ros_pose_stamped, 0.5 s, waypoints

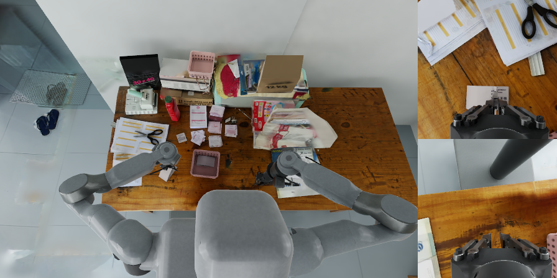R 285 -236 140, -8 21 -97, 12 97 20, 18. L 397 223 86, 11 17 -98, 84 -54 1, 8. Camera 35 24 1322, 38 -2 -92, 0 -100 2
right_pose: {position: {x: 0.2851, y: -0.2356, z: 0.1404}, orientation: {x: -0.057, y: -0.992, z: -0.106, w: 0.044}}
right_gripper: {position: 0.0179}
left_pose: {position: {x: 0.3966, y: 0.2225, z: 0.0859}, orientation: {x: -0.873, y: -0.476, z: -0.089, w: 0.046}}
left_gripper: {position: 0.0082}

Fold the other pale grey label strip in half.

right_pose: {position: {x: 0.2854, y: -0.2355, z: 0.1405}, orientation: {x: -0.057, y: -0.992, z: -0.106, w: 0.044}}
right_gripper: {position: 0.0181}
left_pose: {position: {x: 0.4177, y: 0.2137, z: 0.0404}, orientation: {x: -0.873, y: -0.477, z: -0.090, w: 0.052}}
left_gripper: {position: 0.0000}
